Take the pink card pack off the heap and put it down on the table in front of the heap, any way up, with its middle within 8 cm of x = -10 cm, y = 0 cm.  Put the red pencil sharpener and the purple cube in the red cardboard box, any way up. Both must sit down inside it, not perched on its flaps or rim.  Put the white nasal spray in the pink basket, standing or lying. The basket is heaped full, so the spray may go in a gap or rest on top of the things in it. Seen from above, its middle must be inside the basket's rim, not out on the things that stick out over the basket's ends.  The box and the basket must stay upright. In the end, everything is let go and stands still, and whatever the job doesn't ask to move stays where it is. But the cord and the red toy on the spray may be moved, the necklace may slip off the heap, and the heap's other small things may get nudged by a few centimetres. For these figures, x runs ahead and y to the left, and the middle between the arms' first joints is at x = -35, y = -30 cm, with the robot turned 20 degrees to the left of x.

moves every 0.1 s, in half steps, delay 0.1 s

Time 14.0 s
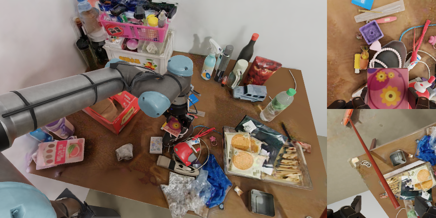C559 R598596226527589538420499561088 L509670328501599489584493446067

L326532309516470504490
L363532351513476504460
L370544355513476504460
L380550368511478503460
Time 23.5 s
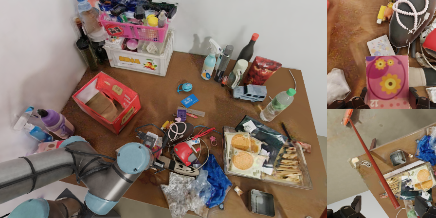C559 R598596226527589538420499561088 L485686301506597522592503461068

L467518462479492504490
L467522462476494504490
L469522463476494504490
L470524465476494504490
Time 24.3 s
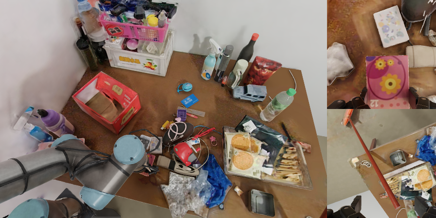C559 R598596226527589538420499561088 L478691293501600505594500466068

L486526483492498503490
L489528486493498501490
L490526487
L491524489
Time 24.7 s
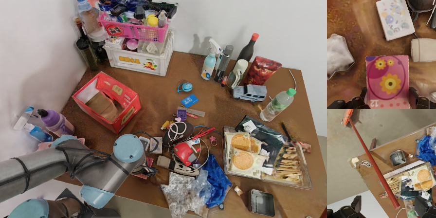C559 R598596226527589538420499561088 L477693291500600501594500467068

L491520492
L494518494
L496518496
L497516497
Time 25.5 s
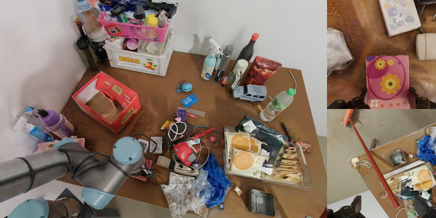C559 R598596226527589538420499561088 L476697290501600500595499467068

L500512497
L500512497
L500510497
L499510499
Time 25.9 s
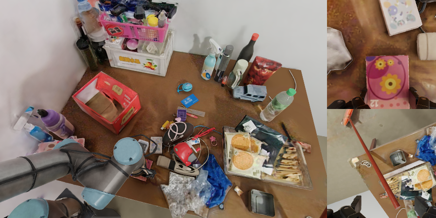C559 R598596226527589538420499561088 L476699290501600500595499467068

L497510497
L497510497
L497510497
L499510499
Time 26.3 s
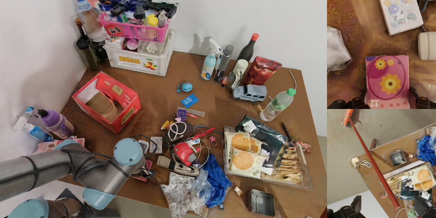C559 R598596226527589538420499561088 L476700290501600500595499467068

L500510497
L500510497
L500508497
L500506497
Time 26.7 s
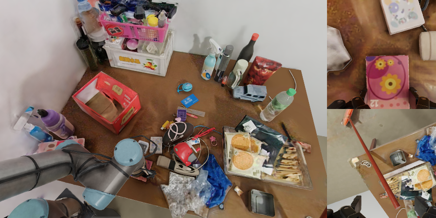C559 R598596226527589538420499561088 L476701290501600500595499467068

L499504499
hold
hold
L499500499499500501514
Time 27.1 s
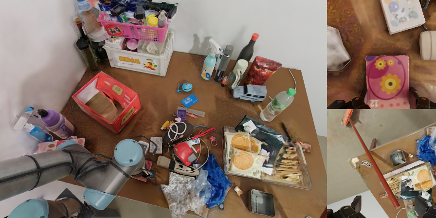C559 R598596226527589538420499561088 L476701290501600500595499467068

L499500499499500501512
L499498499499500501512
L500498500500500500512
L500486500500500500511
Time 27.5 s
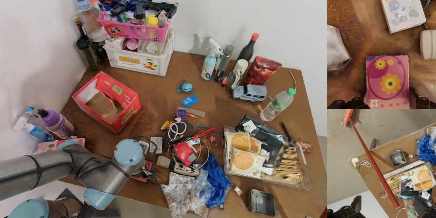C559 R598596226527589538420499561088 L475701289500600499595500467081

L501474501
L501462501
L501456501
L501452501
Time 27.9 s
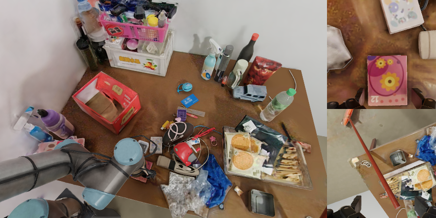C559 R598596226527589538420499561088 L475698289500600499595500467080

L500450500
L500448500
L500456500
L500456500
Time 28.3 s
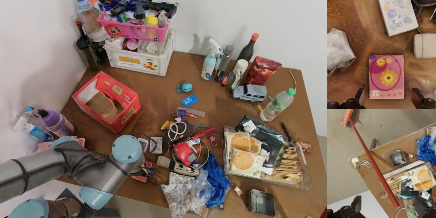C559 R598596226527589538420499561088 L475693289500600499595500467080

L500456500
L501452501
L501450501
L501448501
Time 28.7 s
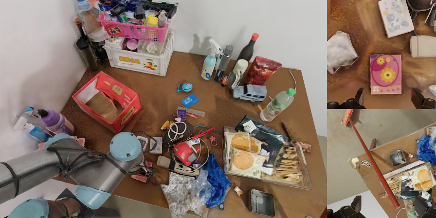C559 R598596226527589538420499561088 L475687289500600499595500467080

L501448501
L500448500
L500454500
L500466500
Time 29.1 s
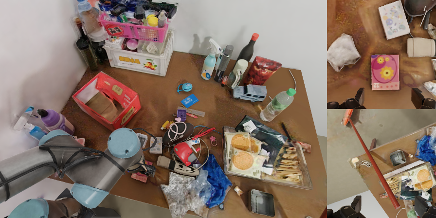C559 R598596226527589538420499561088 L475682290500600499595500467080

L500478500
L500486500
L500492500
L500496500
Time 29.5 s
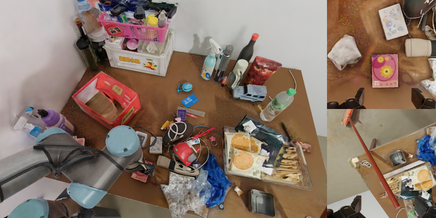C559 R598596226527589538420499561088 L475679289500600499595500467080

hold
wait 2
L507496510
L526486537500496500500
L553470577500492500500
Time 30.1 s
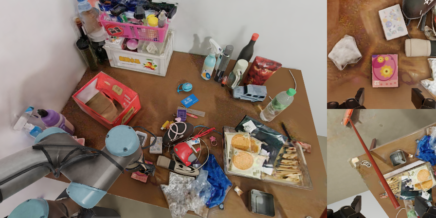C559 R598596226527589538420499561088 L476678290500600499595500467080

L584458623500488500500
L616452670500484500500
L643456708500480500500
L617470672500484500500
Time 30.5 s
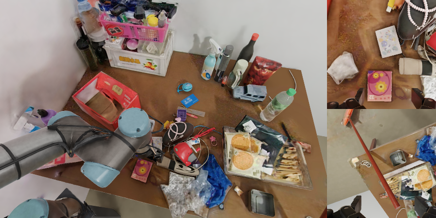C559 R598596226527589538420499561088 L486673306500600500596500472080

L630484690500482500500
L637500703500480500500
L650516721501478501500
L620520677501482501500
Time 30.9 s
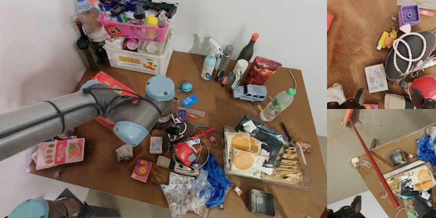C559 R598596226527589538420499561088 L503671329500600500598500480080

L617534675501482501500
L607544659500484500500
L597548644500486500500
L578544614500488500500
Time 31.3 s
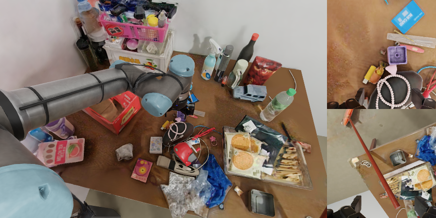C559 R598596226527589538420499561088 L517674350500600500599500487080

L553534577500492500500
L530522546
L516514524
L507508513
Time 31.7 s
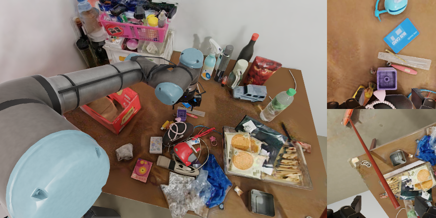C559 R598596226527589538420499561088 L523678359500600500600500490080

L503506506
L500504503
hold
hold
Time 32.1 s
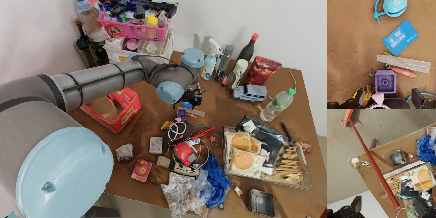C559 R598596226527589538420499561088 L523678360500600500600500491080

hold
L499512499500500500484
L499524499500500500484
L499534499500500500484
L499540499
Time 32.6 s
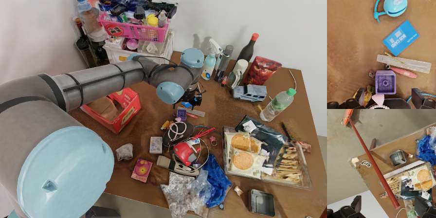C559 R598596226527589538420499561088 L523679360500600500600500491074

L499540499
L499538499
L499536499
L499534499
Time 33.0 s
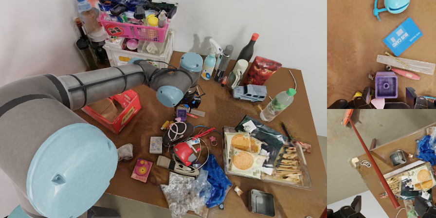C559 R598596226527589538420499561088 L523684360500600500600500491064

L499530499
L499528499
L499522499
L499520499
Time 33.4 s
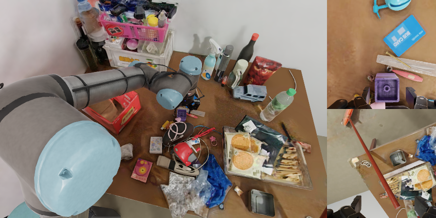C559 R598596226527589538420499561088 L523688360500600500600500491064

L500520500
L500518500
L500518500
L499516499
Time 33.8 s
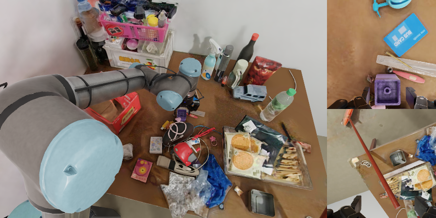C559 R598596226527589538420499561088 L523690360500600500600500491064

L499514499
L499512499
L499512499
L499512499
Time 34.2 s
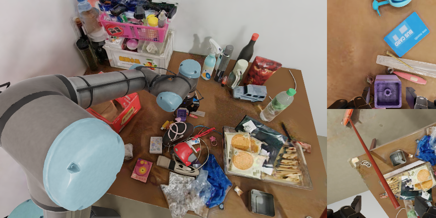C559 R598596226527589538420499561088 L523691360500600500600500491064

L500510497
L500510497
L500510497
L501510499
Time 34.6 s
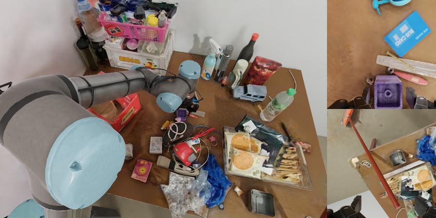C559 R598596226527589538420499561088 L523692360500600500600500491064

L501510499
L500510500
L499510499
L500510497
